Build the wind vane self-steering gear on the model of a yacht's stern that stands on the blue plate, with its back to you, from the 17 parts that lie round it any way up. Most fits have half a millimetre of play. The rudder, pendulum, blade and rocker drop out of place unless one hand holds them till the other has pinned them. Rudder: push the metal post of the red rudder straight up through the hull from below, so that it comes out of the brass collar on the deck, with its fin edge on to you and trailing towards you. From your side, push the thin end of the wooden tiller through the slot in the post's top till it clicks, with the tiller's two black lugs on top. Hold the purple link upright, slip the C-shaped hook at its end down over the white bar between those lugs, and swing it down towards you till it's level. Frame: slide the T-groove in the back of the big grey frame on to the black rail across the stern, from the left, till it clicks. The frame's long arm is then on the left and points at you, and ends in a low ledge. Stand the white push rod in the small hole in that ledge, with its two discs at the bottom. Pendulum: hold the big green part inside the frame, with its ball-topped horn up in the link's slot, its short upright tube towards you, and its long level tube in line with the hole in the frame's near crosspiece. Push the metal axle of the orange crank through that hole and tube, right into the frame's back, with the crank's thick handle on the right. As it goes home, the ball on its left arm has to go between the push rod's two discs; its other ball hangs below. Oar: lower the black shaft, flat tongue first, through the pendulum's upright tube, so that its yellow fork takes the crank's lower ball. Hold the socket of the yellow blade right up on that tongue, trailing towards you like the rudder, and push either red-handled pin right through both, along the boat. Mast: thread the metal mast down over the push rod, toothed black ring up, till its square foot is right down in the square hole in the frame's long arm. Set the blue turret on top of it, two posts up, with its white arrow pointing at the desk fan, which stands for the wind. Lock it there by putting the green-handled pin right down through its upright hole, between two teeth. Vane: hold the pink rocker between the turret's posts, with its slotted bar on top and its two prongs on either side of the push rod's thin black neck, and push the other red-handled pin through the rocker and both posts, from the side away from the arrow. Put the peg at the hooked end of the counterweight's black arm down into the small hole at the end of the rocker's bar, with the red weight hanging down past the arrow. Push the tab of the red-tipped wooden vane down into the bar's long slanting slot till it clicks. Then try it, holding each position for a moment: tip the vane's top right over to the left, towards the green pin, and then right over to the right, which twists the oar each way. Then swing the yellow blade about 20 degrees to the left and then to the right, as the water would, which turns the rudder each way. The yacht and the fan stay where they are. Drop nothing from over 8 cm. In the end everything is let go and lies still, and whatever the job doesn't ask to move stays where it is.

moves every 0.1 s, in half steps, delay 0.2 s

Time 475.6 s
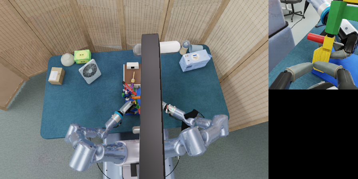C568 R520790329421537451447500585000e613724287 L510796330595523477524499597000e418738284

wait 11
L479506501
L460510499
L444512501
L444508501
L447504502
L447502502
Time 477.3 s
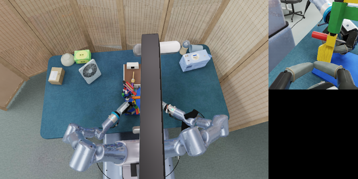C568 R520790329421537451447500585000e613724287 L503797329595522476525499597000e415737284

L449498501
L452496501
L454494502
L456492501
L458490500
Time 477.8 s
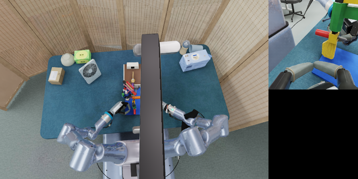C568 R520790329421537451447500585000e613724287 L492796329595522476525499597000e410733283

L461488501
L465486500
L469488500
L477492500
L478492499
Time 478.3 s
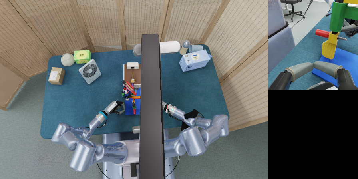C568 R520790329421537451447500585000e613724287 L483792329595522476525498597000e405729283

L477488500
L477490500
L479492501
L488496500
L494498501
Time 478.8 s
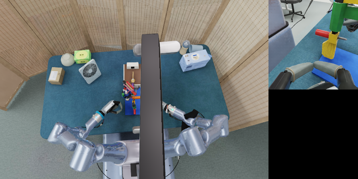C568 R520790329421537451447500585000e613724287 L479790329595522476525498597000e403726283

L496500500
L494502501
L494502501
L496502500
hold
hold
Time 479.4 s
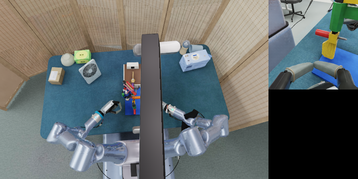C568 R520790329421537451447500585000e613724287 L478789329595522476525498597000e402725283

hold
R524490509502506496500 L474484499501500497500
R548480518506510491500 L450468495500498496500
R564476524508512490500 L434460496502498496500
R540486516506506494500 L462476495
R534488514506508491500 L465476496502498499500
R543482516511512487500 L454464490501498497500
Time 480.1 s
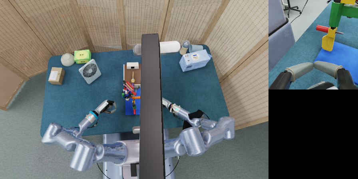C568 R528787332421543457452499588000e618719282 L469784328595520478523498597000e398720281

R555480521511516487500 L438458493502498496500
R536488513506510491500 L460474496
R535486511508512490514 L461474493500498496514
R544482515512514486507 L452464490495496489508
R544484515509514488500 L451470492497494490500
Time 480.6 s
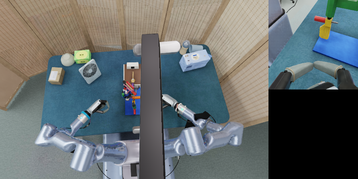C568 R537784335422553467459497591000e622715275 L459777327596518479522496597000e394714279

R546482514512516486515 L469480495490494483506
R554478516516520481515 L478484495482492474506
R561476519516524481526 L481488495480490470508
R558476519516524481522 L482490494481488469508
R556476520516522481526 L484490496481490469510
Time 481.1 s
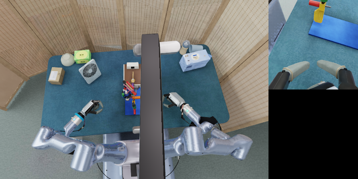C568 R549780338428568484469490595013e624712260 L449770325599501483517503599005e392712276

R556476520517522482518 L486490497481490469509
R559476520519522481512 L487492498481490469510
R561476519519524481507 L486492497480490468508
R564474520517522482500 L486494497481490469510
R566474521516522483500 L489494497484490470508
